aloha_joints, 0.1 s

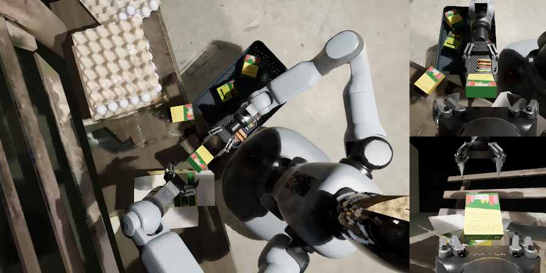R joints -161 -46 85 107 72 37 -13, 392 110 152, 13 99 4, 99 -13 0, 66. L joints 83 53 -37 -98 -82 -7 71, 400 198 265, -7 -53 -84, -99 12 0, 86. Camera 404 111 1242, 3 -4 -100, -78 -63 0
[1.446, 0.926, -0.649, -1.706, -1.434, -0.126, 1.245, 0.84, -2.814, -0.800, 1.488, 1.859, 1.262, 0.654, -0.230, 0.65]

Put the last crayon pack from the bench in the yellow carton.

[1.446, 0.926, -0.649, -1.706, -1.434, -0.126, 1.245, 0.85, -2.833, -0.804, 1.494, 1.853, 1.259, 0.677, -0.231, 0.49]
